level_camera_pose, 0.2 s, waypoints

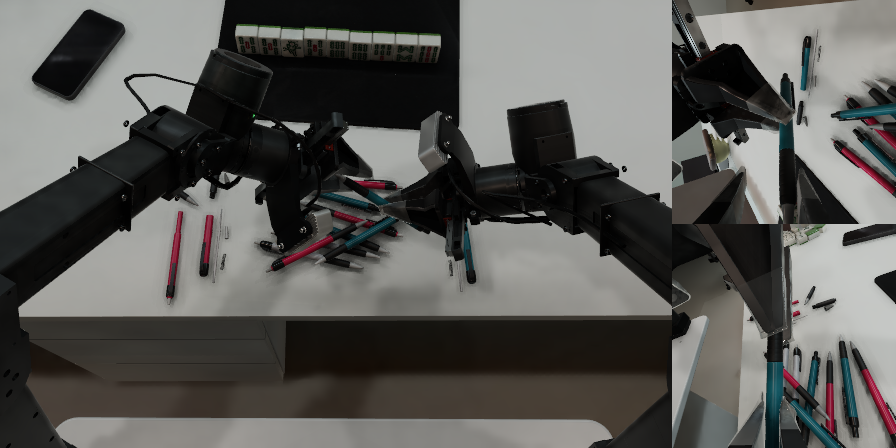R 72 727 316, -93 37 2, 16 34 93, 11. L 23 694 338, 83 55 3, -55 83 -8, 32. Camera 850, 0 93 37, 100 0 0
R518682329407537502516534593011 L506674334583555503445583492032

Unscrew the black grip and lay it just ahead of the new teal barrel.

R519682329406533503508516598000 L507674331581558488441581493034
